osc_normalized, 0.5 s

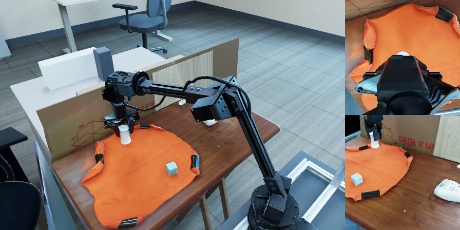R 388 145 78, 0 0 -100, -25 -97 0, 28. Camera -97 369 521, 62 -51 -60, -64 -77 -1

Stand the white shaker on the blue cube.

[-0.216, -0.077, 0.031, -0.003, 0.032, -0.074, 1.00]
